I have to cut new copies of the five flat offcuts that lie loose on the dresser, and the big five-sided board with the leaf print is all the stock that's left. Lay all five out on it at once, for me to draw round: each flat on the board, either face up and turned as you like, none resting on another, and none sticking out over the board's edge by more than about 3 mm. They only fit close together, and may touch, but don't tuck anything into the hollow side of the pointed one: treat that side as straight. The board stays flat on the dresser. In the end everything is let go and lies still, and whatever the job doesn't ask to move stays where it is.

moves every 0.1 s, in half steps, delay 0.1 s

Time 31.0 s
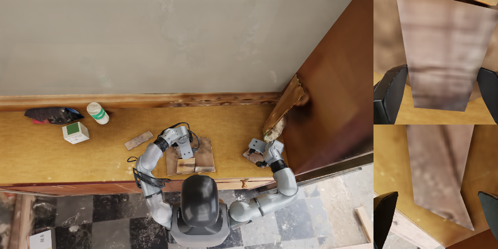C569 R591762307501600498559501580081e588699266 L496760322500600500405500468067e464704290

R498526502 L498524500
R496526501 L496528501
R498522502 L494522501
R496520501 L496518501
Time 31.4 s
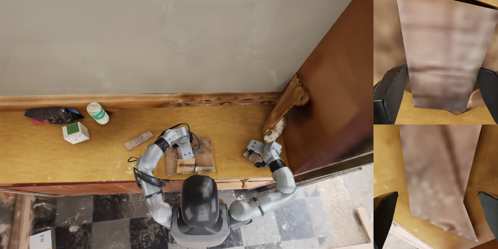C569 R591767307501600498559501581081e588701268 L497763322501600500405501468067e464706291

R498514502 L494512501
R496510500 L494510501
R498506500 L494506501
R496504500 L494506501
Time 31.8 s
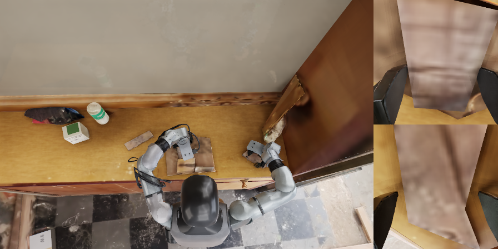C569 R591769307501600499559501581081e588702268 L497764322501600500405501468067e464706291

R496502500 L496506501
L496506501
R498502498500502502470 L496504500502500500514
R498502498500502500470 L498502500502500500514
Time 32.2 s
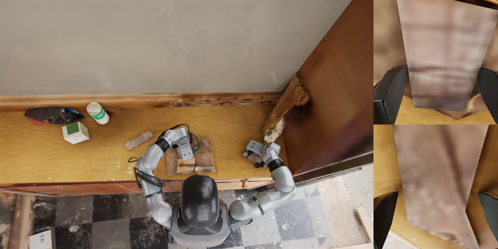C569 R591770307500600499559501581076e588702268 L496765322501600500405501468069e464707291

R498500498500502500482 L500502498500500500510
R498502498500502500491 L500500500
R498502500500500502491
R498500500500500500491
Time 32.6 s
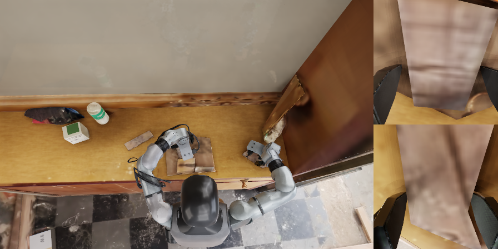C569 R591770307500600499560501580062e588702268 L496765322501600501405501467080e464706291

hold
R498490498 L500488500
R498478500 L500474500
R500458500 L502456500
R506442501 L504446500
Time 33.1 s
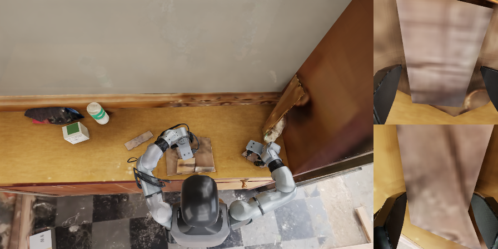C569 R590768307499600499559502581062e588701268 L495763322500600500406500467080e464706290

R506458501 L504462499
R506482501 L504482499
R506494501 L504494499
R506494503 L504494500
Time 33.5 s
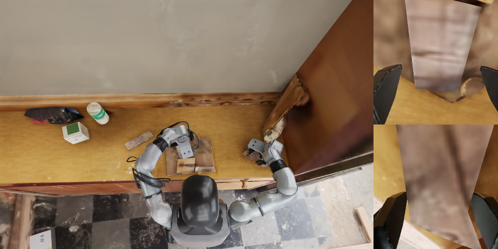C569 R590762307499600499559502580062e588699267 L495758322500600500406500467080e464703290

R506494503 L504494500
R506494503 L504494500
R504496502 L504496500
R502498502 L502496500
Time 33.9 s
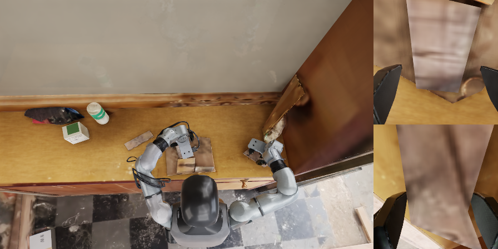C569 R590762307500600499559501580062e588699266 L496758322501600500406501467080e464703290

hold
hold
hold
hold
R488486501500492500490 L494492501500494500479
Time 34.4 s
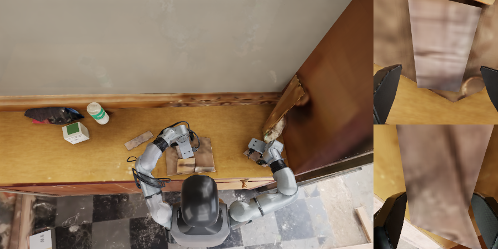C569 R591762307500600499560501580062e588699266 L496757322501600500406501467080e463703290

R474474499500484500490 L488484503500490500479
R452472496500470500490 L480482502498482500489
R436480492498460500490 L476484501496478500500
R428488493498454500490 L471488503496472500500
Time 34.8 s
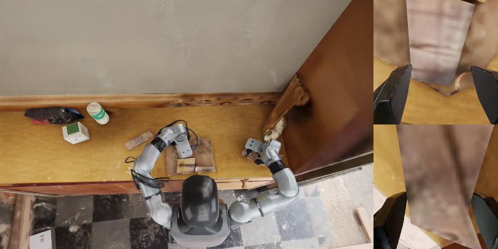C569 R585757307500600500550500587062e588697266 L493755323501600500408501461060e462702289

R430492495498452500490 L468490502496468500500
R432494498498452500490 L464494502496466500500e485482488
R434496500498450500490 L462498501496466500500e487484488
R435498502500450502490 L462504501494466499500
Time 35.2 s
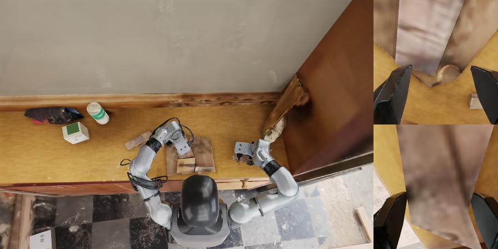C569 R574756307500600499525501597062e587696267 L488752324502600499417501444060e459700287

R439500505500450502490 L462506501494466499500
R441500505500450500490 L462504501496466500500
R443500505500448500490 L459504503496464500500
R447500506500448500490 L462504501496466498500
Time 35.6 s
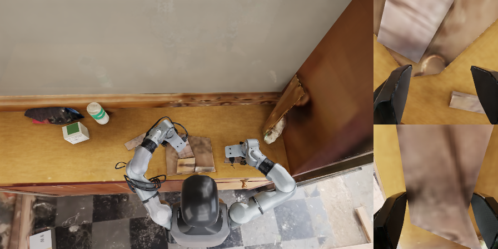C569 R563755308500600499496501600062e585696271 L481752324503600498431501428060e456698285

R447500508498448500490 L463504504496466498500
R448500510498450500490 L461504503496466498500
R452500510500450502490 L461506503496466500500
R456498511500452502490 L459506503496464500500
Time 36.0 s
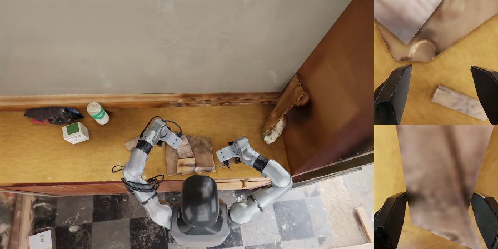C569 R555756309501600498466502594062e582696275 L475751325506600498447501415060e453698283

R456498511500450502490 L460508501496464500500
R458498513500450500490 L458508501494464497500
R460498513502450500490 L458508501494466497500e495496495
R460498513502450502490 L459506503496466498500e497494496
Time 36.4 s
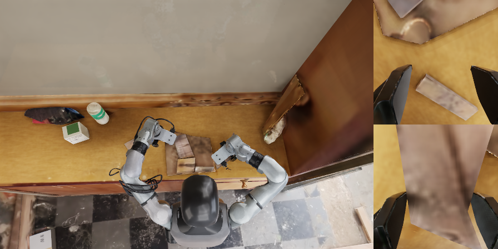C569 R547756311501600498441502580062e579697279 L469751326508600497466500406060e451699282

R460498511500450502490 L457506503498464500500
R460498511500450502490 L457508503498464498500
R462498512500450500490 L457506503498464498500
R462496512500450500490 L459506503498464498500
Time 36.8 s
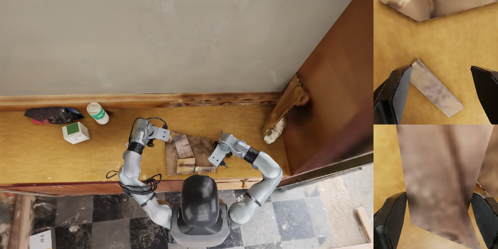C569 R541756313501600498420501559062e575698283 L462751326511599498486500401060e450698281

R463496510500450500490 L457508503496464500500
R463496510500452502490 L457508503496464498500
R463498510500452502490 L457508503496464498500
R463498508500450502490e459494519 L457508503498466498500
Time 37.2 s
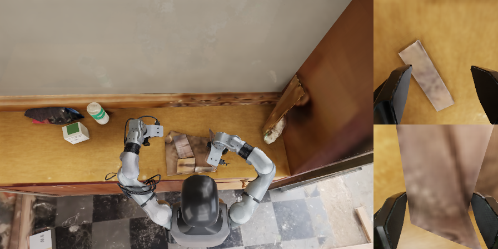C569 R535756315501600498406502534062e569699286 L456752328513599501507500400060e449699280

R463498508500450502490e458492517 L457510503498464500500
R465502504498452500490 L458512501498464500500
R466506502496452500490 L458514501498464498500
R465508504498454500490 L458518501498466498500
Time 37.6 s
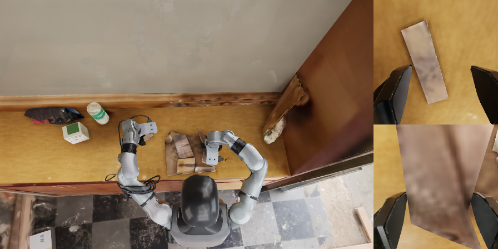C569 R528757316502600499400502504062e562699290 L449752328515599503527499404060e448700280

R467508504500460502490 L461520503500470500500
R474508501500468502490 L469516502500476500500
R486510498500482502490 L478518501500482500500
R494512497498492502490 L480518500500486500500
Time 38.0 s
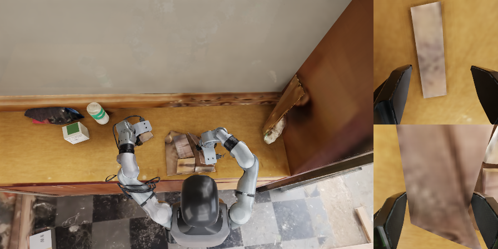C569 R523758317502600500402502482062e555702292 L444755329516599506542499409060e448703281

R498510498 L484518500500490502500
R496510498 L486516500498490502500
R497508496 L486516500498490502500
R497510496 L484514498498490502500
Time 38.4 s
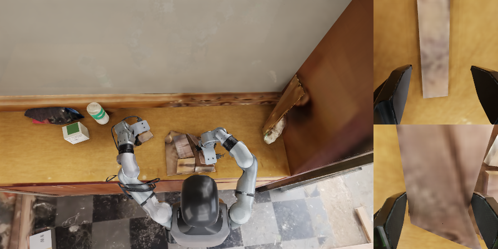C569 R523760317502600499402501480062e555703292 L442757329516598507548499412060e448704281

R497510496 L484514498500490502500
R497506496 L488512499498494502500
R495502495 L490510497
R495500495 L490506497
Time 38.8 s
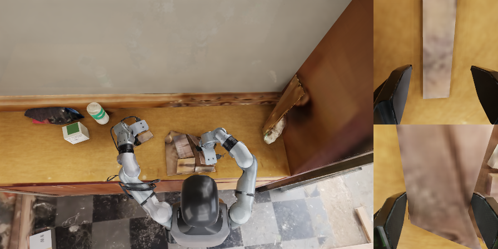C569 R523761317502600499402502480062e555704292 L441758330516598508551499414060e448705282

R495500495 L493506495
R495502495 L493506495
R494500497 L495508495
R496500498 L495506495
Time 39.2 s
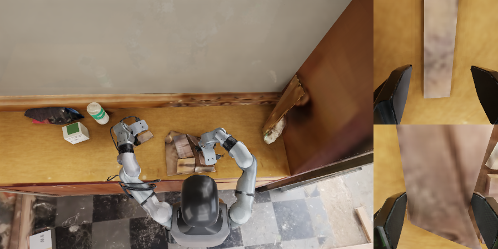C569 R523762317501600499402501479062e555704292 L441758330516598508552499414060e449706282

L494504497
L496502498
hold
hold
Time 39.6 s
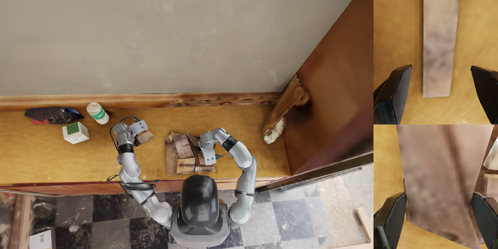C569 R522761317501600499402501480062e554704292 L440759329515599507552498415060e449706282

hold
R502510502 L502506502502500500500
R501518506 L505510507504500499500
R503524506 L505518507
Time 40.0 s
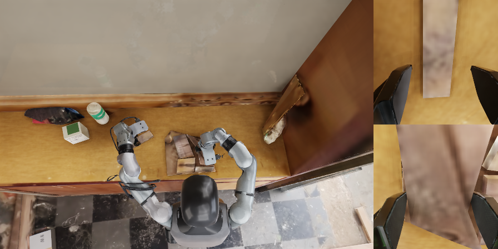C569 R522762317500600498402500480062e554704292 L440760329515599507552499414060e449706282

R503524506 L507522507
R503518504 L505524507
R501514504 L505526505
R501508504 L503524504
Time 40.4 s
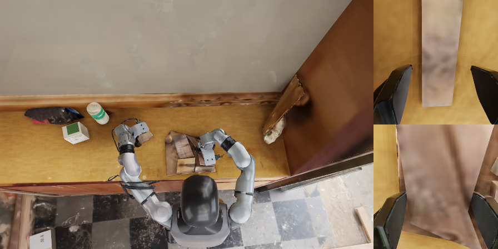C569 R522766317501600498402500479062e554706293 L440764329515599507552499414060e449708282

R500506502 L505522505
L505516505
L503510504
L503506504
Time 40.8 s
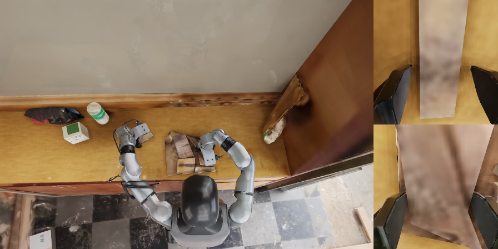C569 R522767317501600498402500479062e554707293 L440768329515599508552499414060e449710283

L503502504
R502502502502500498514 L503500504502500498470
R502502502502500498514 L504502502502500498470
R500500500500500500510 L504500502500500498483
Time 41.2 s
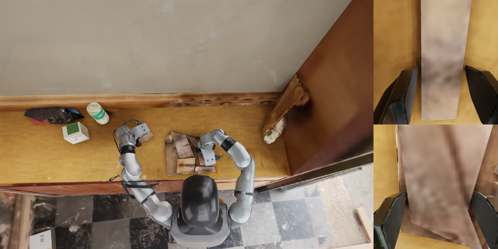C569 R522767317501600499402501479069e554707293 L440768330515598509552500414044e449711283

L504502500500500498491
L504500500500500498491
L504502499500502498491
hold
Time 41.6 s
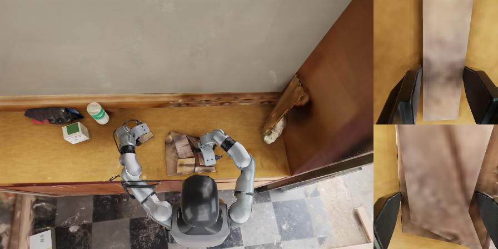C569 R522767317501600499402501479074e554707293 L440768330515598509552500414039e449711283

R500486500 L502490500
R500474500 L502478500
R500458502 L502458500
R502450500 L496442501
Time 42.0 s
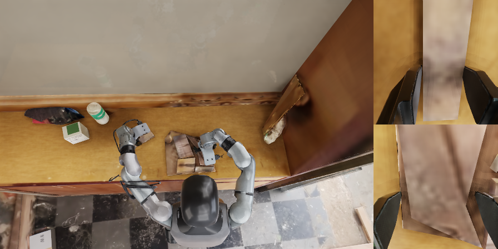C569 R522764317501600499402500480074e554706293 L442766330517598509551499414039e449710283

R502464498 L492458499
R502484498 L492482497
R502496498 L492496497
L492494501
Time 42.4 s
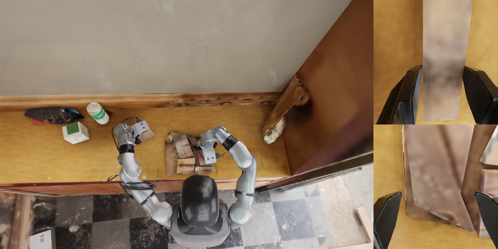C569 R522759317500600498402500480074e554703292 L442761330517598508551498414039e449707282

L492494503
L492494503
L496494501
L498496502
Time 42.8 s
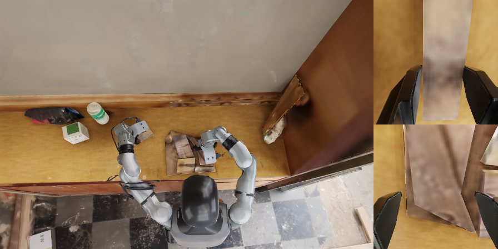C569 R522759317501600498402500480074e554703292 L441761330516598509551499414039e449707282

hold
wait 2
L504490497500506502490
L511478493500514502490
L522476489500528500490
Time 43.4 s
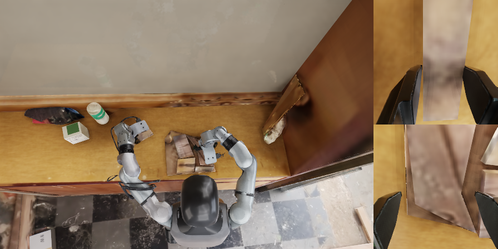C569 R522759317501600499402500480074e554703292 L441759330516598509550500413039e448706281

L528484483498538500490
L534490482498546500490
L536494482498548500490
L536496482500548500490
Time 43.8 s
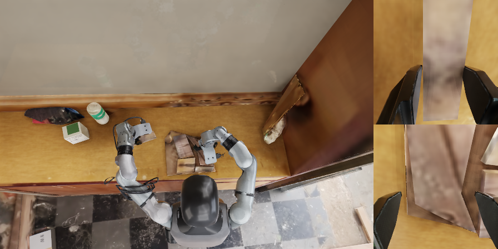C569 R522759317501600499402500480074e554703292 L445756328517598505530500405039e447703279

L536498482500548500490
L536498482500548500490
L536500484500548500490
L536498484500548500490
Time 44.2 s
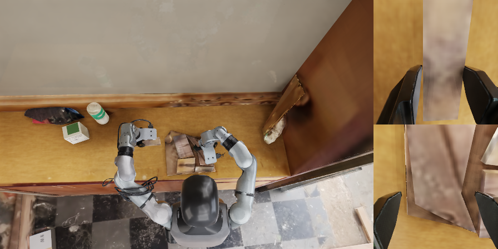C569 R522759317501600499402500480074e554703292 L451755324518598500503499400039e445701278

L538498485500548500490
L538498485500548498490
L538498485500548498490
L540498485502548498490
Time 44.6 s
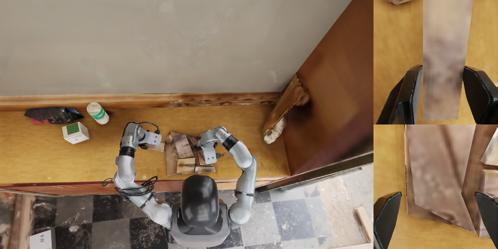C569 R522759317501600499402500480074e554703292 L456755321516599494475498403039e446701277

L540498485502548498490
L542496485502548498490
L540496485500548498490
L540496485500550498490
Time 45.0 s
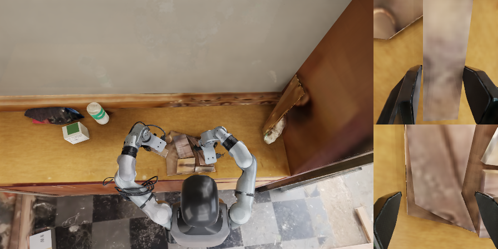C569 R522759317501600499402500480074e554703292 L462755318514599490450498414039e446701278

L540496485500548496490
L540498485500548496490
L540498483500548496490
L540500483500548498490
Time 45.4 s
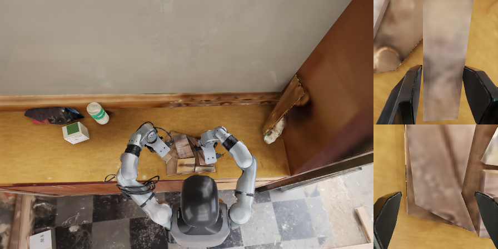C569 R522759317501600499402500480074e554703292 L468755316511598487428499431039e448700280

L538500483500548498490
L540500483500548498490
L538500483500548496490e521488513
L539502481500548496490e523488513
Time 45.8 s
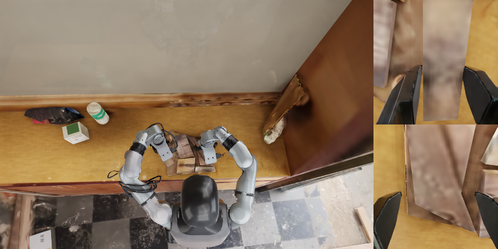C569 R522759317501600499402500480074e554703292 L473755313506599484411498454039e450700282

L537504480498546498490
L533510480498542498490
L530508484498536498490
L524508487500530496490
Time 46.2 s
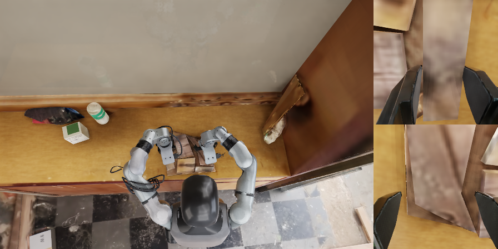C569 R522759317501600499402500480074e554703292 L479756310502599483402498479039e454699284

L519506490499520496490
L513510494499510496490
L511512495
L508516497
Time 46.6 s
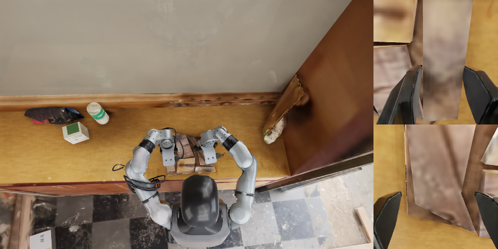C569 R522759317501600499402500480074e554703292 L480757309501598483401499490039e455700285

L508516499
L508512497
L506506499
L506502499
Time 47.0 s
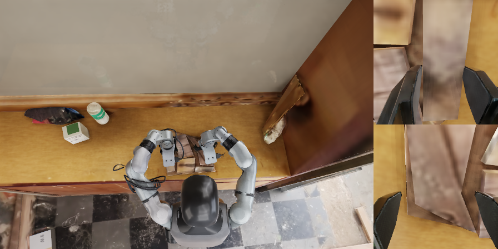C569 R522759317501600499402500480074e554703292 L480760309501598483401499490039e456701286

L508500497
L508500497
L508500497
L506500497
L504500499
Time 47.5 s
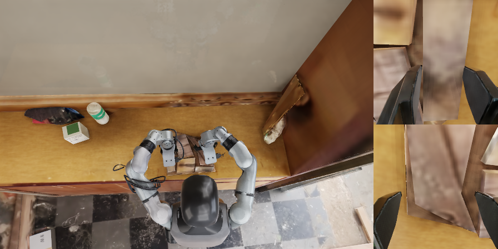C569 R522759317501600499402500480074e554703292 L481760309501598483401499490039e455701286

hold
hold
hold
hold
hold
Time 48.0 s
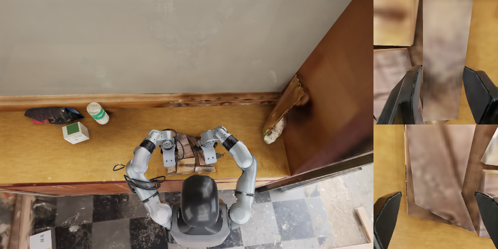C569 R522759317501600499402500480074e554703292 L481760309502598482400500490039e455701286

L500510500
L500518500
L498524500
L496524503
L498520504
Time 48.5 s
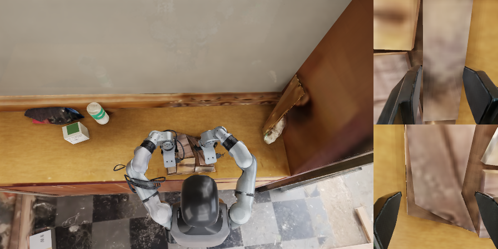C569 R522759317501600499402500480074e554703292 L482763308503598481401501490039e456703286

L498514504
L496506503
L496504503
L496502501
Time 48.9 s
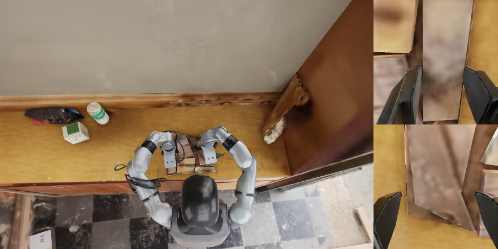C569 R522759317501600499402500480074e554703292 L482765308503598482400501490039e456704286

L496502501
L496502501
L496502501
L496502501502502502514
